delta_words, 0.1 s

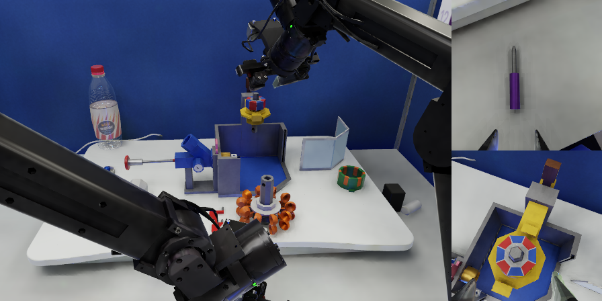R 79 228 696, -29 71 64, 91 0 42, 55. L 18 466 377, 22 80 56, 93 0 -36, 28. Camera 465, 0 48 88, 100 0 0

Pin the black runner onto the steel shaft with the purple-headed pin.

R right 0 open 1 L left 3 down 2 away 2 tipleft 2 open 1
